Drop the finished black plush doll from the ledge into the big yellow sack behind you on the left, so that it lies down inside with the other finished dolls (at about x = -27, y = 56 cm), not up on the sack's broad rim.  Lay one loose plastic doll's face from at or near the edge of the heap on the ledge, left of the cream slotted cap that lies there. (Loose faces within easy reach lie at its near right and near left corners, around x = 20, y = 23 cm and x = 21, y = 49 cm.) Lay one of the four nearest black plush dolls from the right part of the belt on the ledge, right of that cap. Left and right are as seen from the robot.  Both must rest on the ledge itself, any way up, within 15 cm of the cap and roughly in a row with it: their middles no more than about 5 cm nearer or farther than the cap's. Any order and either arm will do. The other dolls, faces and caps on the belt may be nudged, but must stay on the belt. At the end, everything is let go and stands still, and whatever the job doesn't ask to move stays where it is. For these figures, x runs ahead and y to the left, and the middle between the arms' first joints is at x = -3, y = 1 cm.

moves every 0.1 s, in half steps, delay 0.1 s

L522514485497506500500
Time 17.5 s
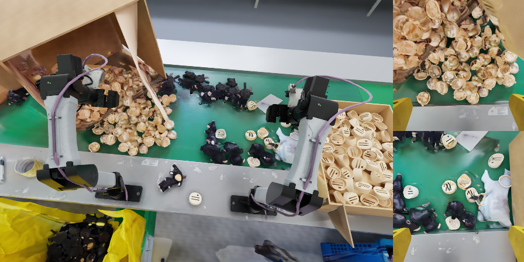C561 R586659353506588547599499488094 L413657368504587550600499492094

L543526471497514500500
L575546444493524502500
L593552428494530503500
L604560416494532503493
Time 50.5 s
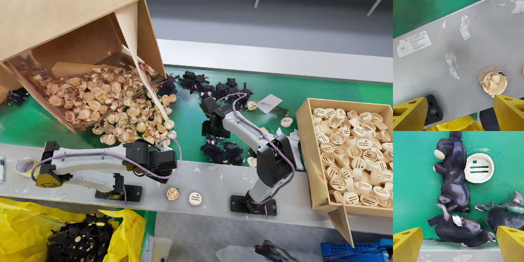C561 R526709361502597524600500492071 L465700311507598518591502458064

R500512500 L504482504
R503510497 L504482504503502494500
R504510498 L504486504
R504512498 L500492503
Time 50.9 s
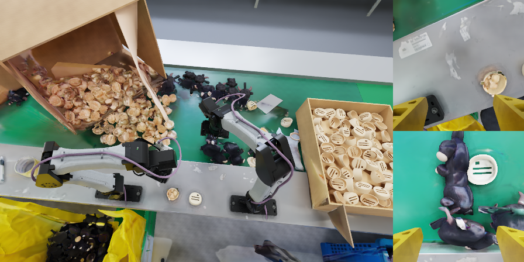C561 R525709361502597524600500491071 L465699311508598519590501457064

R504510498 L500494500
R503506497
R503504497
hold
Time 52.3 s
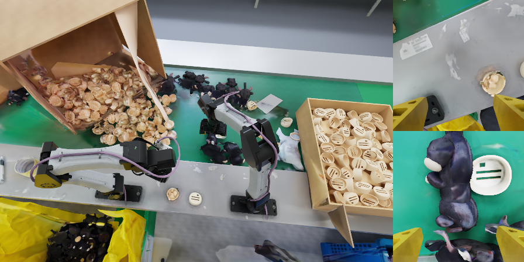C561 R525725367505600502599495488071 L465698311508598519590501457064

R490558493491494510500
R490556496495496509500
R492552500498498509500
R492548503499498507500
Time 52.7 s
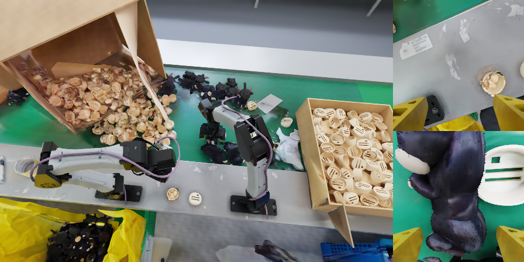C561 R525733365504600499599496490071 L465698311508598519590501457064

R493530505499498507500
R492516506500498506500
R493506505500498506500
R494502500497498506500
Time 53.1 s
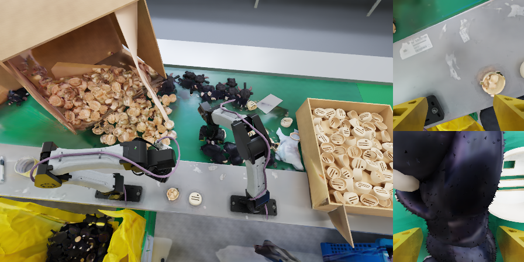C561 R524737366503600500599497490071 L465698311508598519591500457064

R497504497496498504500
R498504496496498504500
R498502496496498504460
R500502497497498503460
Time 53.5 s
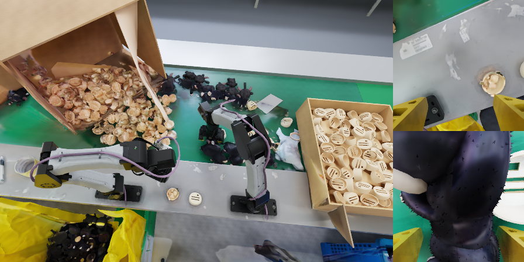C561 R524737366502600500599498490062 L465698311508598519591500457064

R501502499499500501460
R501502499499500499460
R501502499499500499460
R501502499499500499460
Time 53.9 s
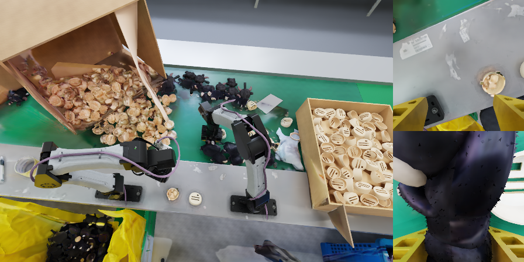C561 R524737366501600499600499491046 L465698311508598519591500457064

R505492510
R507484522
R509464532
R509448541
R504414525
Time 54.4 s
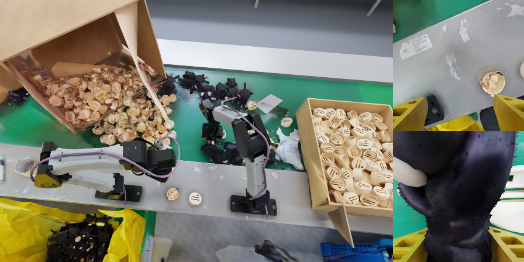C561 R525736369501600498599499490046 L465698311508598519591500457064

R502388510
R502380486
R503374473
R503378467
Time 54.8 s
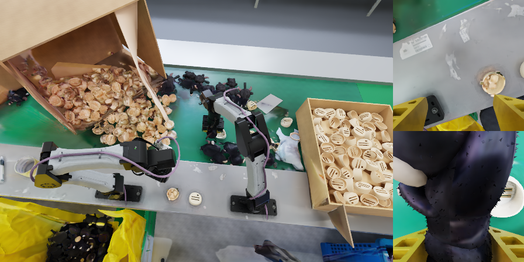C561 R525725373501600497599498490046 L465698311508598519591500457064

R501386469
R500416476
R498442482
R495460487
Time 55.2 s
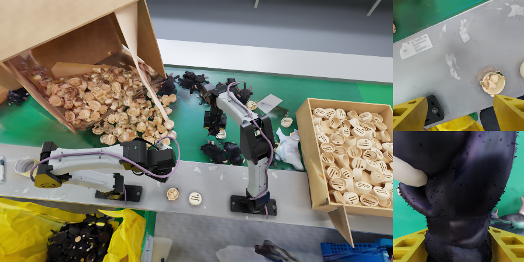C561 R526713370502600496599498490046 L465698311508598519591500457064

R493464493506500503490
R491464498507500504490
R492466500509500505490
R493472502507502504490
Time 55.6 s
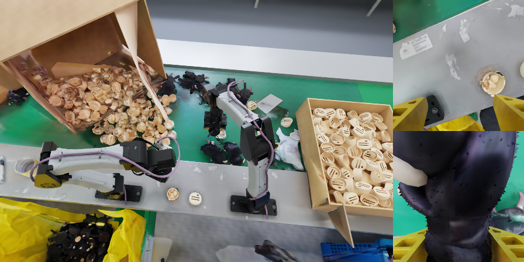C561 R526711369502600496600498491046 L465698311508598519591500458064

R496486502
hold
R500506500
R501506499
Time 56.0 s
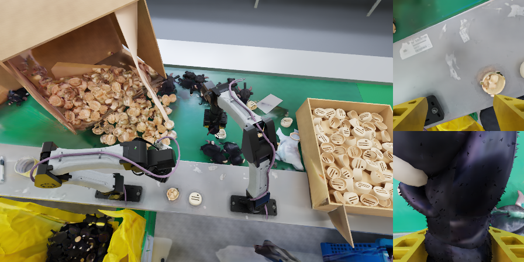C561 R525708369500600499599499490046 L465698311508598519591500458064

R501506499
R500506500
R500506500
R500506500
R501506499
R503506500
R500506500
R503506470
R503506440
R502502394
R498486371507500504490
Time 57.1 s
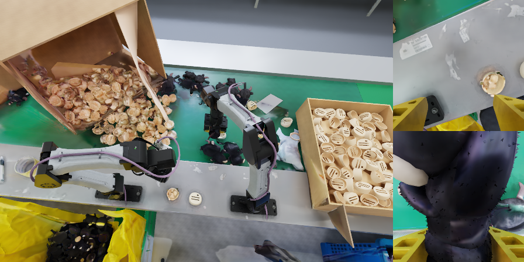C561 R526711362503600494599497490046 L465698311509598519591500458064

R495480357512500505490
R495486354512504505490
R496498356509506505490
R499508353506508503490
